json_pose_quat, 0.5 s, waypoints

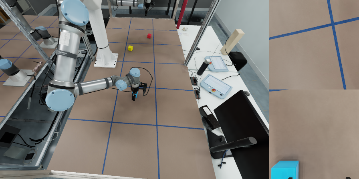R 388 -579 94, 0 -6 -100, -14 -99 6, 87. L 474 851 213, -7 17 -98, -20 -97 -15, 88. Camera 423 -1130 1006, -4 57 -82, 100 7 0
{"right": {"position": [0.388, -0.579, 0.094], "rotation": [0.029, 0.997, -0.069, 0.002], "gripper": 0.087}, "left": {"position": [0.474, 0.851, 0.213], "rotation": [0.082, -0.991, 0.096, 0.042], "gripper": 0.088}}

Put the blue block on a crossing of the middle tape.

{"right": {"position": [0.352, -0.518, 0.081], "rotation": [-0.002, 0.997, -0.080, 0.000]}}
